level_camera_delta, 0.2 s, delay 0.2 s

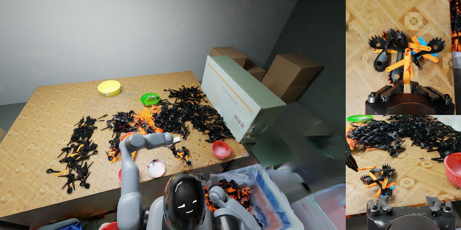R 280 1138 500, -8 60 79, 100 2 8, 75. L 73 1217 678, 28 96 8, 27 0 -96, 13. Camera 1310, 2 71 70, 100 -3 0

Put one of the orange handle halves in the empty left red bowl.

R500500500500500500450 L441490478500502503487
